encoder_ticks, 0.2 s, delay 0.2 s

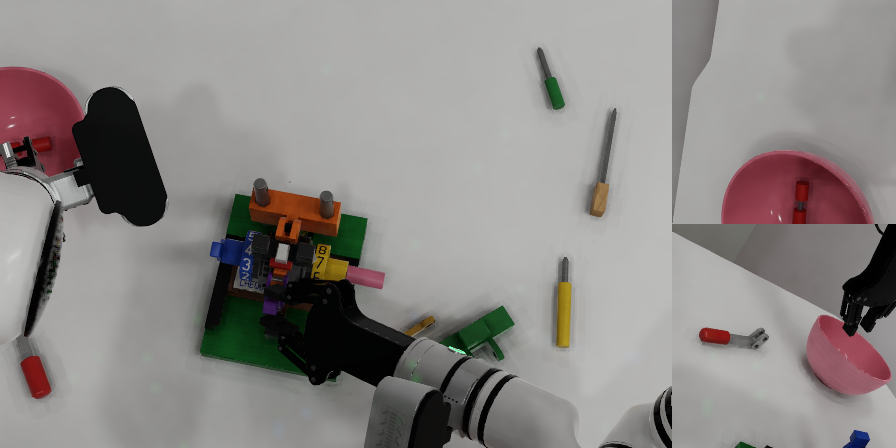R joints 58 103 -28 81 -61 -60 -70, 324 39 104, 52 75 -41, 78 -23 58, 22. L joints -111 -95 58 -87 8 7 50, 444 236 123, 42 14 -90, -87 -22 -44, 25. Camera 102 9 1035, 30 -3 -95, -9 -100 0
2705,3217,1728,2974,1352,1361,1250,22,785,970,2704,1062,2135,2126,2621,25

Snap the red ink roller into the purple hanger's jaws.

2705,3217,1728,2974,1352,1361,1250,23,811,919,2738,1195,2149,2019,2622,24
